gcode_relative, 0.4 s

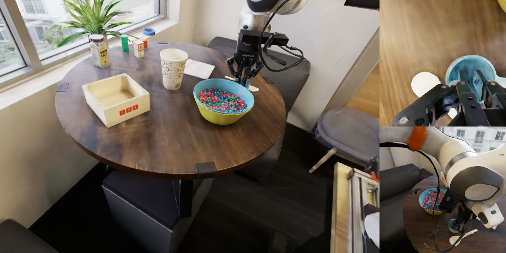R 566 -142 28, -15 22 -96, 83 56 0, 16. Camera 424 510 392, 32 -66 -67, -85 -52 10

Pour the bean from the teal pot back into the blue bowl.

G91 G1 X-10.5 Y-10.8 Z30.7 A3.8 B2.7 C0.2 S25.9
